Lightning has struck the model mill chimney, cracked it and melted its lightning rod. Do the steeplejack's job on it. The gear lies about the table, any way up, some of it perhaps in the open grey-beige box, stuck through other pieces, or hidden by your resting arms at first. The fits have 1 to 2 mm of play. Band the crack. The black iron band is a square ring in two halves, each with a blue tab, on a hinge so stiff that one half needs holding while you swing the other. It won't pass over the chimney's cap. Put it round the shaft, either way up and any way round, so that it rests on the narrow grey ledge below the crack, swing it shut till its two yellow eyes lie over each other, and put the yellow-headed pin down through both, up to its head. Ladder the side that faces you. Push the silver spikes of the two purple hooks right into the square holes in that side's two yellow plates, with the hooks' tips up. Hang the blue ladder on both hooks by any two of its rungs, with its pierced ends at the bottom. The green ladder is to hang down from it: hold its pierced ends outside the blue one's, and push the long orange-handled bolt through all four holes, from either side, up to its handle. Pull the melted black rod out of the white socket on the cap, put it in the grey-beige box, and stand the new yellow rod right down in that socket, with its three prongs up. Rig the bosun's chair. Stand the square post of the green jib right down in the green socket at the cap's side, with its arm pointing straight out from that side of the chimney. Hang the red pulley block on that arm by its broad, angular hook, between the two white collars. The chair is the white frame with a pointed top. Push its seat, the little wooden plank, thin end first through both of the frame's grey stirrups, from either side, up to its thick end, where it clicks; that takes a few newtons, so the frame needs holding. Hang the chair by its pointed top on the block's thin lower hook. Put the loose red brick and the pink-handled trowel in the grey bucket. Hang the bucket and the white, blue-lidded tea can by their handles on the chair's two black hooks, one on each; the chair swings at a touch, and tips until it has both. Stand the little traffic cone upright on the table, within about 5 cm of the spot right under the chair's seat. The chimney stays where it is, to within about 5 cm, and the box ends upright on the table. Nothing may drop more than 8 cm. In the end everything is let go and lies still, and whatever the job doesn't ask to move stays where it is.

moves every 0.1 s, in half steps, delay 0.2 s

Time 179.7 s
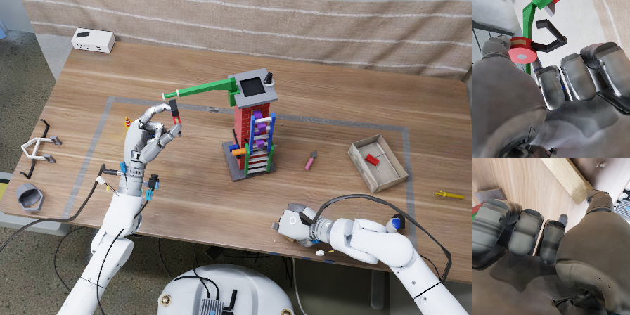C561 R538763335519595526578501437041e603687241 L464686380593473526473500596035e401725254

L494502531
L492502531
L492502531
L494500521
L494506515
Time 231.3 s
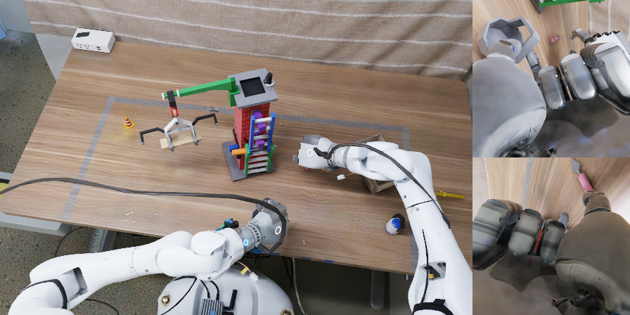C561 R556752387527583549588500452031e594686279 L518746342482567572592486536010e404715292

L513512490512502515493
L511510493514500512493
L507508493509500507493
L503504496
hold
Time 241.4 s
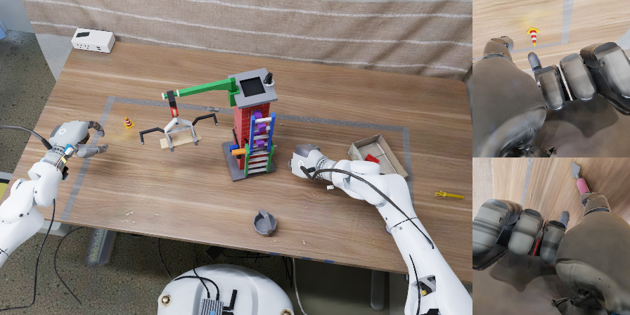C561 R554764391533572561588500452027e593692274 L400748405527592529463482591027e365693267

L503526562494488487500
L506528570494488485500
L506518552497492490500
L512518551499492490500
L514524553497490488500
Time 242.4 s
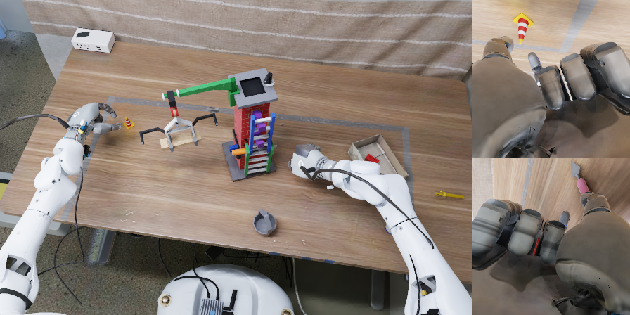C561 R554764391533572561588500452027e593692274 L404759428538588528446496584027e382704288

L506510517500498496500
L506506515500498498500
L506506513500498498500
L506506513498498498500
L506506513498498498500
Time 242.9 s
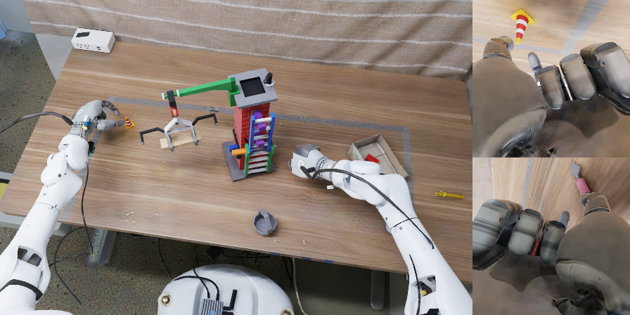C561 R554764391533572561588500452027e593692274 L405762433541587529444499583027e387705293

L503504510
L500502504
hold
hold
hold
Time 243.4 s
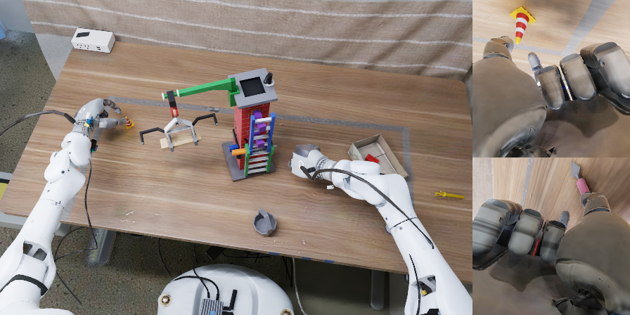C561 R554764391533572561588500452027e593692274 L406763435541587528443500582027e389705296

hold
R504516503 L506516503500498500500
R507530509 L511530505
R505534507 L514534502
R501526508 L508526503
R499512506 L502512504
R499508506 L502510504
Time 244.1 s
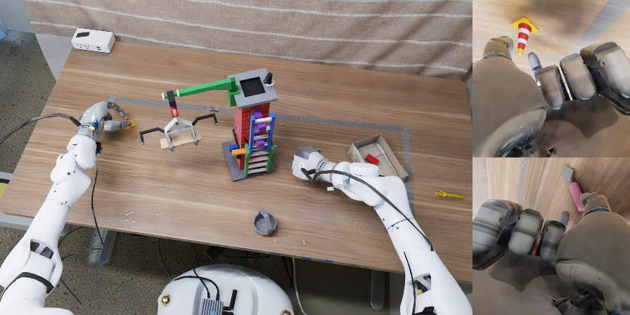C561 R556770392534572560587500451027e592694275 L408768435541587529442500582027e392706297

R501508508 L502512504
R501512508 L504516502
R501512506 L502514502
R499510506 L502512504
R501508506 L502508504
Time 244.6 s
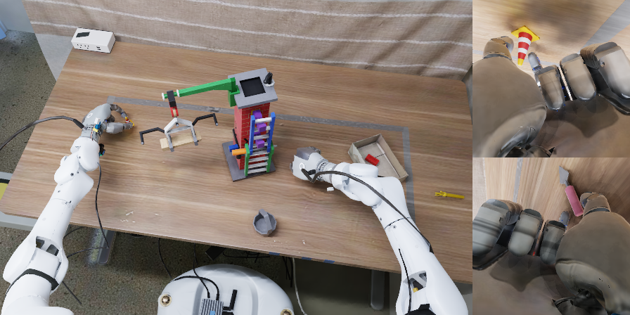C561 R557773393534572560587500451027e590695276 L408771436541587529442500582027e394706299

R499506506 L500506502
R498502502500498500474 L500502500502500500471
R498502500500498498474 L500500500502500500471
R498498500500498500494 L500502500500500500493
R498498500500498500494 L500502500500500500493
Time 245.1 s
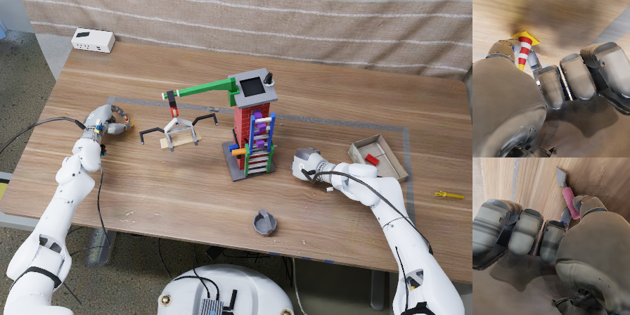C561 R557775394533572560588500452009e589695277 L409773436541586529442500582010e396706300

R500498500500500500494 L500502500500500500493
L500502498
hold
hold
hold
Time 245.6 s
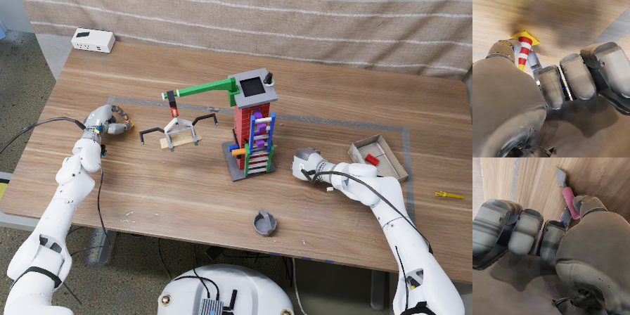C561 R557775394533572560588500452009e590694277 L409773436541586529443500582010e395706299

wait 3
R498474500 L498476496
R496448498 L497450492500504502493
R482436488498504500494 L507452477504514503493
R469438476494508503494 L520472463507522507493
R457446465492506503494 L526494449505524509493
R475472477 L516498468503516506493
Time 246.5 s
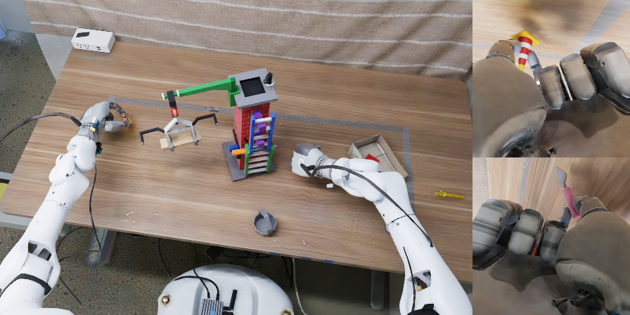C561 R554766392534574558586499450009e592693276 L410766433541587528448497585010e390706295

R475474479496504500494 L528496468502516504493
R468470466492508501494 L546490460502520504493
R453458463492508503494 L557490451502522504493
R469472476496506502494 L540492467502516502493
R467476476496506502494 L541492469502514502493
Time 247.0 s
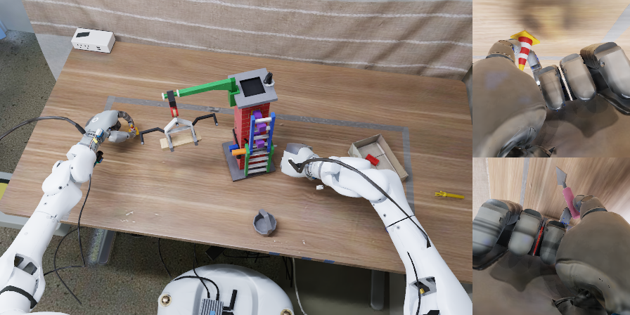C561 R546756384536578551583497445009e593693274 L418765423541588523463493593010e384705288

R459474465492508503494 L550490464502516502493
R449466462492508503494 L561490456502520500493
R465476476494506503494 L543492469502514500493
R463480474494506503494 L543494471500512500493
R458478467490510503494 L554492463500514500493
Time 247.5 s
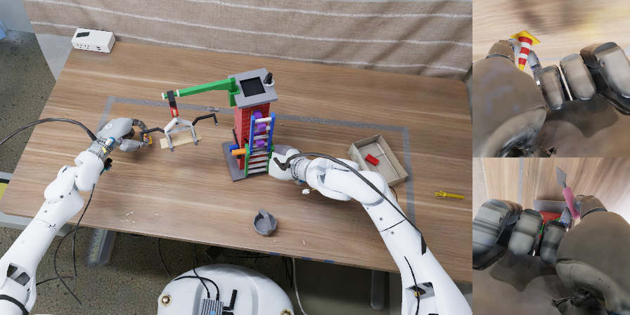C561 R536749376538582543579496439009e592695272 L430764413543588519476491597010e381705284

R443474461491510505494 L563492458500518500493
R460482473494506503494 L545496470500512500493
R458488471492506503494 L545494470500512498493
R451490464488510503494 L554494465500514496493
R438486457489510505494 L565494458498518496493
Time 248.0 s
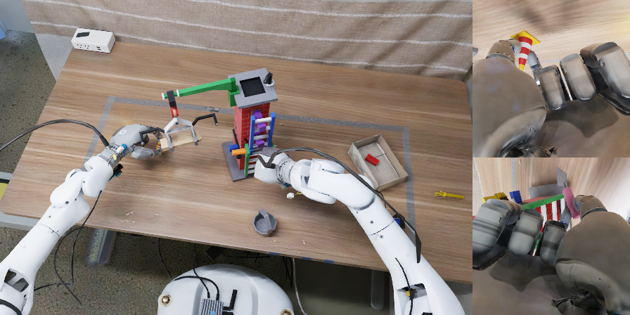C561 R527743368539586532573492433009e589697274 L442762405545588513488491599010e379706281

R454490469493506505494 L547496470498512498493
R454496467491508505494e491504509 L547494470498514496493
R449500460486514504494e490504513 L554496463498518496493
R440496455486512504494 L565494458497520494493
R454496469492506503494 L547492472498514496493
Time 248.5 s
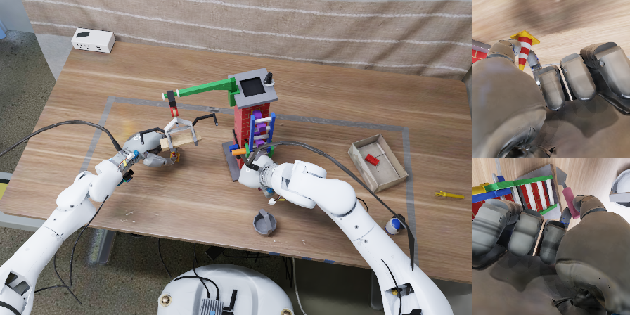C561 R516741360538590521567488427009e586700275 L454762396548588506500494600010e380706280

R452502470491510505494 L526504485498510498493e501494512
R447508462485516506494e486498520 L515512490498510498493
R438512453481514508494e489494526 L509518491498510500493
R451516460480516504494 L504522498
R456520465481518506494 L504524502
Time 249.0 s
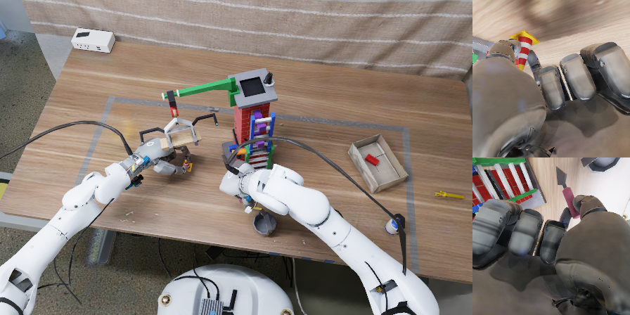C561 R502742349535594504558481421009e581703279 L462765390550587497512497599010e381706282

R460520471485516506494e488498516 L504522502
R475526477485516506494e500488516 L502520502
R486524486484516504494 L502520504
R491522489484514504494 L502518504
R491516491490510503494e506484515 L502510504
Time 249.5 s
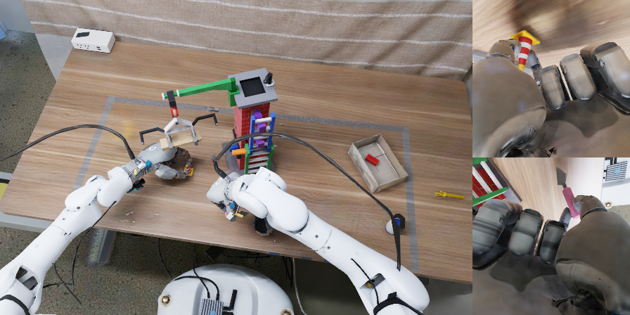C561 R495746343530594486547473416009e578702283 L462771389549587497513497599010e383708283

R500516496490508503494e516474516 L502502504
R510514503492508501494
R513512508492510501494
R508514503490510501494e514476512
R509514505490512503494e516470516
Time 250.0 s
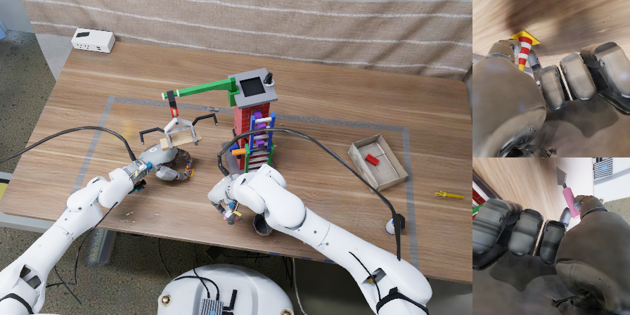C561 R494750341525593473540465415009e579699285 L462773390550587497513496599010e384708284

R513510508494508501494
R509506505
R502502502
hold
hold
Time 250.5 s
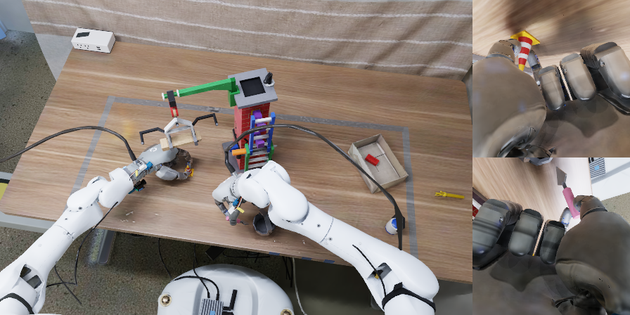C561 R495752342522592467537461415009e581696287 L462773390550587497513496599010e384708284

L500500500500500500525
L500500500500500500525
L500500500500500500515
hold
hold
hold
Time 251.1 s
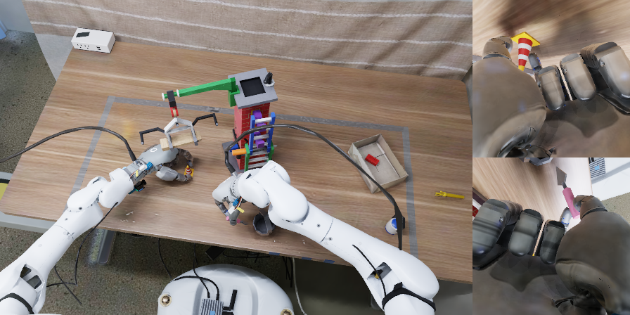C561 R495752342522592467536461415009e581696286 L462773390549587497513497599029e383708284

hold
R517504506502504502494 L480476502
R534508512504508503494 L458454505
R527508507502506502494 L464466506
R527508505502506504494e531474488 L469474498501488494500
R531508508503508508494e538470481 L468472488500476486500
R546516511504506502494 L451468478502468484500
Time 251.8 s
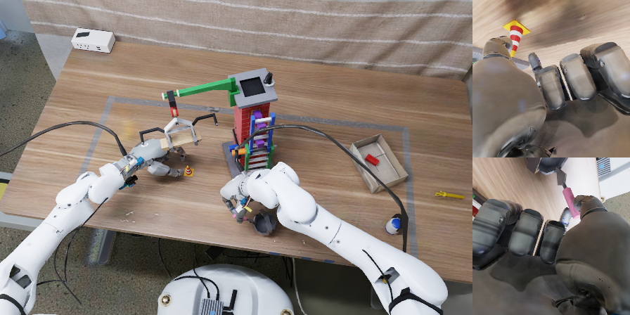C561 R499754344517593468534464413009e585695283 L457766391552586499510496599029e379705280

R537522506 L448466466502466482500
R528526497 L447468458500470482500
R526526497 L445470458500474484500
R520520498 L452474468501478490500
R520518498 L452472466501478490500
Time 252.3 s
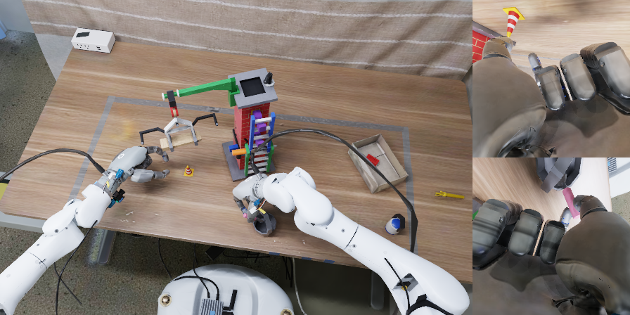C561 R508758345515594470532467411009e591691279 L445757385562577515483495598029e372703265

R520520498 L449466464501478488500
R520520498 L447468464501478488500
R514514498 L450470466501478488500
R508508497 L456472469501480490500
R504504498 L465478474501484492500
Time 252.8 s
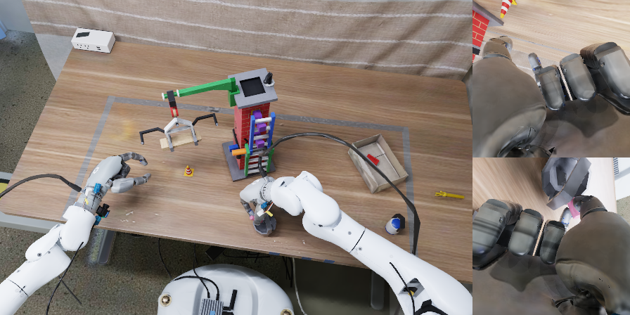C561 R513762345515594470532466411009e593691276 L432748377566569530462497592029e366698249

R502504498 L472482481501488494500
L476486485499490494500
L485492492500492496500
L487492493500494498500
L487492493500494496500
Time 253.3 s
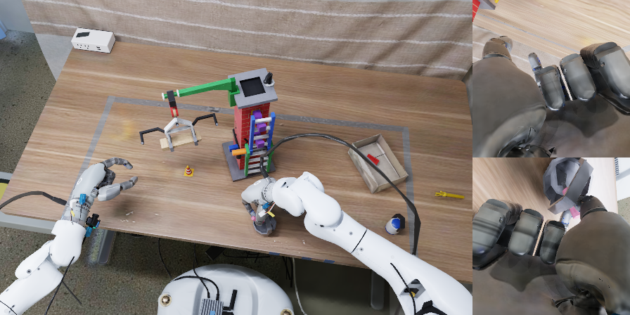C561 R513763345515594470532466411009e593691276 L426744373567565537453498588029e366696240

L487490493502494496500
L487492492502494496500
L489492491500494496500
L489492493500494496500
L492494497
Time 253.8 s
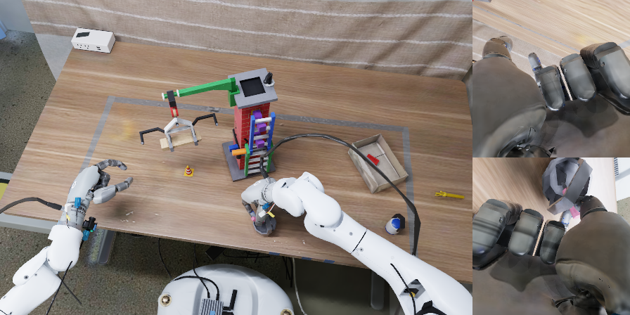C561 R513763345515594470532466411009e593691276 L423742371566563540448500586029e366695236

L496498498
hold
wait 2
R500500500500502500515
R500500500500502500515
R500500500500500500510
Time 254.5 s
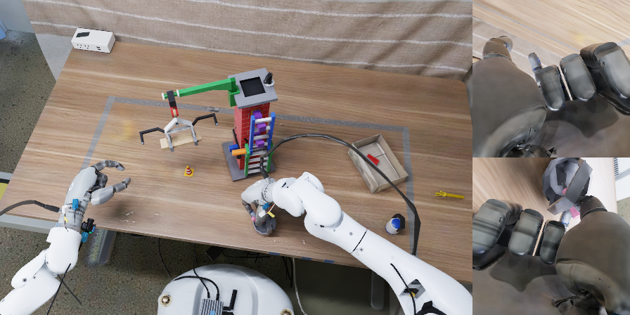C561 R513763345515594469531466411009e593691276 L422741371566562542447500585029e366695235

hold
hold
hold
hold
R489472507
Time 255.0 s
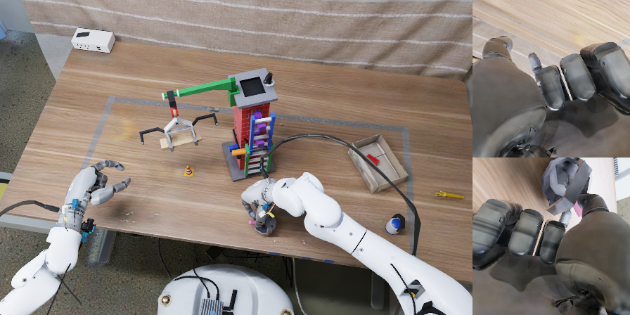C561 R513763345515594469532466411019e593691276 L422741371566562542447500585029e366695235

R477446513
R470430522509500505500
R477432523513500508500
R515454524517504506500
R550472532521510504500
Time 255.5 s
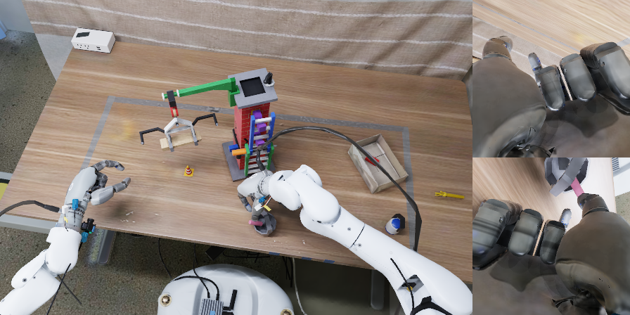C561 R510754347513595472531469410019e593690277 L422741371566562542447500585029e366695235

R568488528518512502500
R567496524514514498505
R567500522510514497505
R567500524508514497500
R550500516504510498500
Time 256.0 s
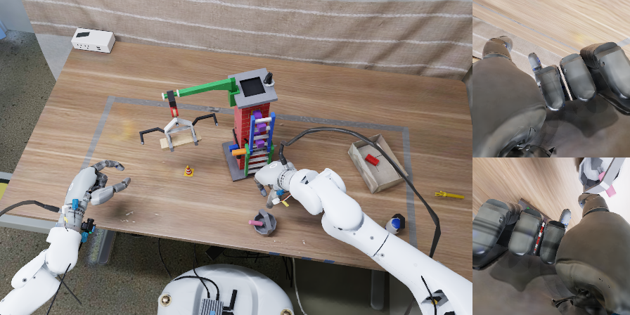C561 R523748356510599487522485404022e600684269 L422741371566562542447500585029e366695235

R553502518504510498500
R559502523506512497500
R572504528505514495500
R551504518504510498500
R551506518502512498500
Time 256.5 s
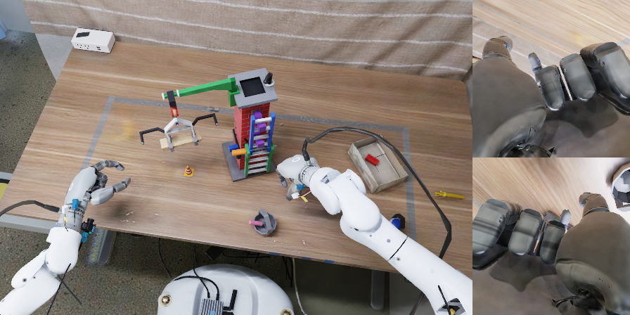C561 R538748362511599491512490401023e603680264 L422741371566562542447500585029e366695235

R559506521502514498500
R572506528503516496500
R553504518504512498500e501506488
R551506518502512498500e499510488
R557508521502514498500
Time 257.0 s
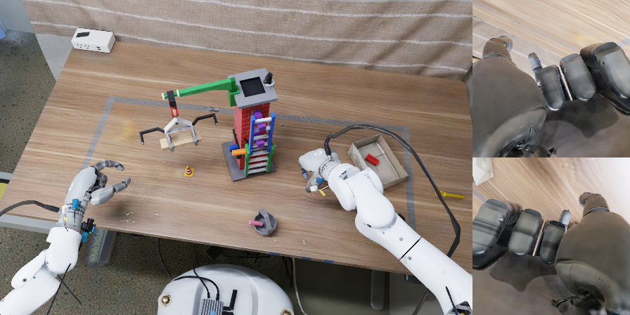C561 R552748368513599494501493400023e604678262 L422741371566562542447500585029e366695235

R568508526504516498500
R549506518502512500500
R551508518502512500500
R559508523502514500500
R570508528502518498500
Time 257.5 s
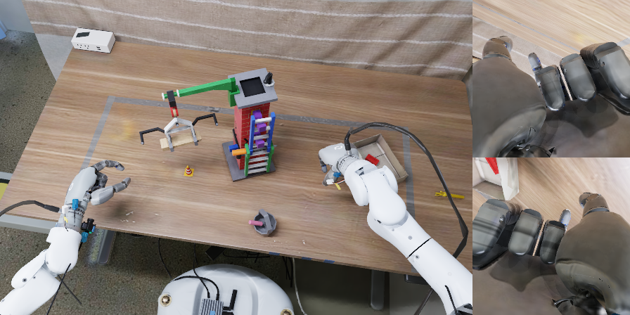C561 R565749374513599495490496401023e604679261 L422741371566562542447500585029e366695235

R551506520502514500500e494518499
R545504523504514502505e492520499
R555512524502516502505
R568514526502518500500
R549506520504514500500
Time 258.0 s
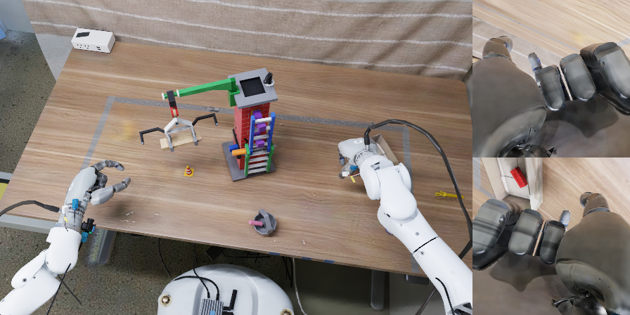C561 R580751380513599495477498403026e603681261 L422741371566562542447500585029e366695235

R547504525504516502500
R556508530504518503500
R566510532504522503500
R547506523502516504500
R543508525505516505500
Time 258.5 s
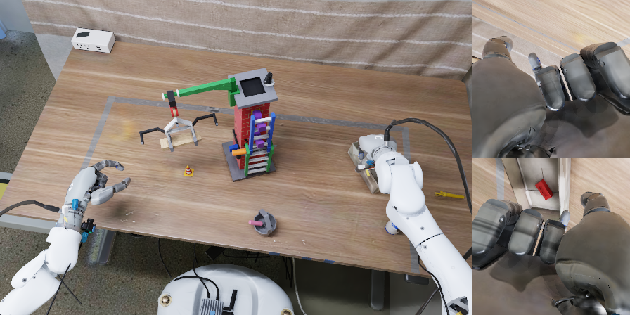C561 R594753386511599497462501408027e602683264 L422741371566562542447500585029e366695235

R546510529507520505500
R548510527505520505500
R535508522502516504500
R522502515502510504500
R514506516502508504500
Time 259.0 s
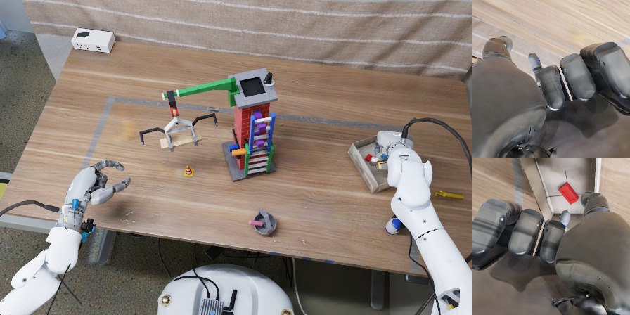C561 R604756391508600498449503414027e600686267 L422741371566562542447500585029e366695235

R512510515502510504500
R510510515504510503500
R507510511502508504500
R507510509502508504500
R507506511502508504500
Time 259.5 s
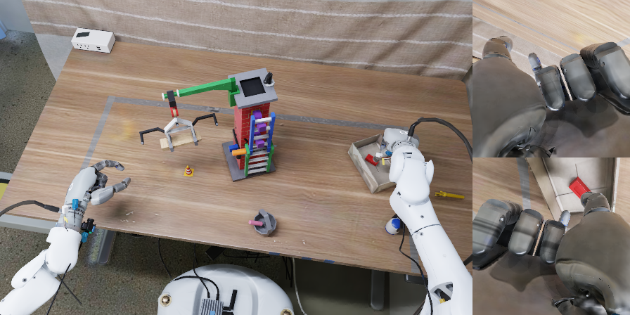C561 R609757394505600501442504419027e597688270 L422741371566562542447500585029e366695235

R507506511502508504500
R507506509502508504500
R503502506
hold
R498498502
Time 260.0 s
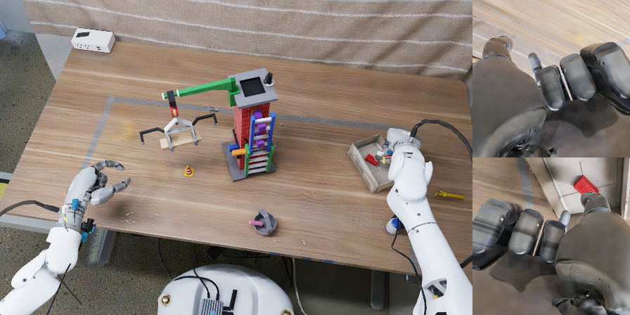C561 R611759396503600502437503423027e595690272 L422741371566562542447500585029e366695235

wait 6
R498524502
R498544502
R496550498
R496544497
R498538496
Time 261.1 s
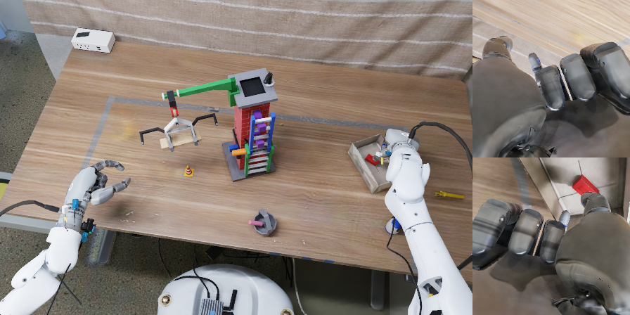C561 R611763398502600503436504423027e594692273 L422741371566562542447500585029e366695235

R498534496
R498528496
R498522496
R498520496
R500520496
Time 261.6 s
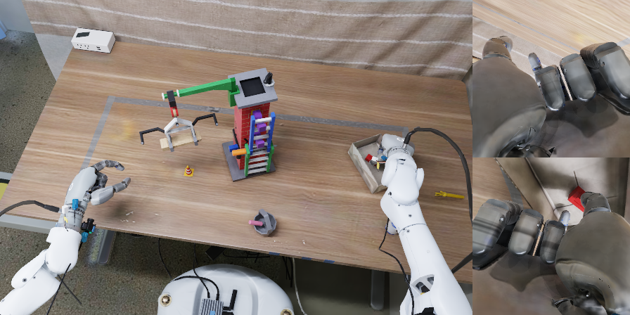C561 R611770398502600503436504423027e592694275 L422741371566562542447500584029e366695235

R500522496
R500520496
R498514496498498500471
R498506496498498500471
R500504496498500500486
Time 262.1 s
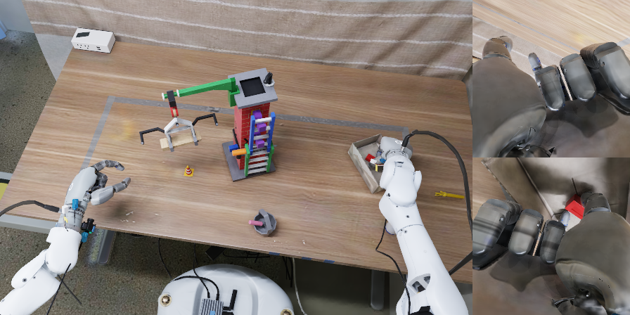C561 R611773398502600503436503423022e590695275 L422741371566562542447500584029e366695235

R500504496498500500486
R500504496498500500486
R498504496
R500504498
R500504498
R500504498
R500504498
R500504498
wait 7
R500484498
R500464498
R500434502
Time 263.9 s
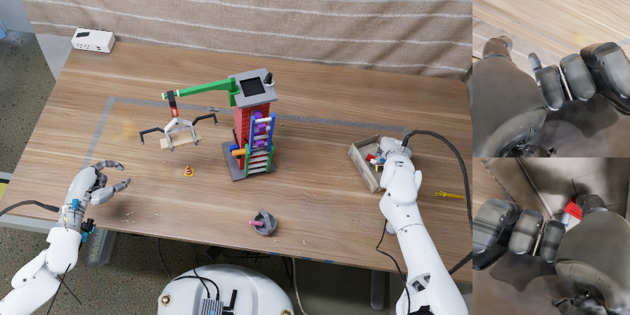C561 R610774397502600502436502423017e591694275 L422741371566562542447500584029e366695235

R501414506
R496414502506490503490
R492418499509482507490
R481442480507476511490
R466462468508470513490
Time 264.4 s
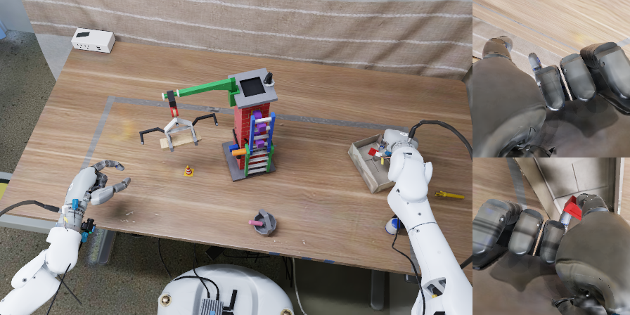C561 R609759396499600502440501420017e596690271 L422741371566562542447500584029e366695235

R453480461507470511490
R451488458505474511490
R456494465505480509490
R456496467505480507490
R445498464505480507490
